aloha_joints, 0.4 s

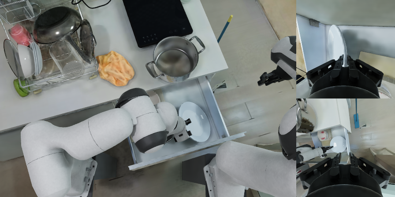R joints -22 -7 -5 -149 15 132 -93, 366 -477 154, -5 25 -97, 17 -95 -25, 30. L joints -64 75 -2 -108 -8 202 53, 240 -177 -249, 16 -30 -94, -40 85 -34, 11. Camera -25 7 1126, 29 1 -96, 4 -100 0
[-1.120, 1.305, -0.038, -1.882, -0.132, 3.531, 0.920, 0.13, -0.383, -0.120, -0.090, -2.592, 0.262, 2.296, -1.628, 0.36]

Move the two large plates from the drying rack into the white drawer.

[-1.091, 1.548, -0.053, -1.711, -0.089, 3.575, 0.923, 0.00, -0.383, -0.120, -0.090, -2.592, 0.262, 2.296, -1.628, 0.36]
